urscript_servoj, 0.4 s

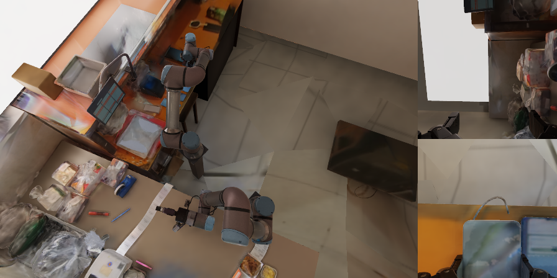R joints -56 -45 72 -117 -90 -74, -545 -835 63, 0 0 -100, 94 33 0, 71. L joints 36 -62 129 -252 -98 -90, 432 -131 347, 47 -88 9, 4 -8 -100, 88. Camera 296 129 1608, -26 -24 -93, -68 73 0
servoj([-0.9756, -0.7880, 1.2627, -2.0428, -1.5778, -1.2957]) # right
rq_move(47) # right
servoj([0.6222, -1.0863, 2.2516, -4.3938, -1.7105, -1.5702]) # left
rq_move(0) # left

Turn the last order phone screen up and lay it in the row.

servoj([-0.9813, -0.7565, 1.2339, -2.0459, -1.5778, -1.2909]) # right
rq_move(102) # right
